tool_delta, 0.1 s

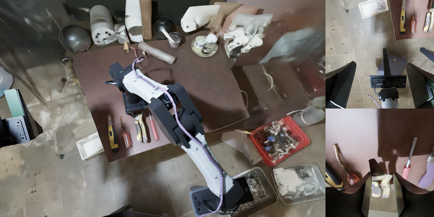R -111 749 283, -3 100 0, 97 3 24, 36. L -326 394 103, -9 88 47, 98 -1 22, 87. Camera 800, 0 93 38, 100 0 0

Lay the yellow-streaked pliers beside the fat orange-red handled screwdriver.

R499492518498498490464 L500500500500500500501
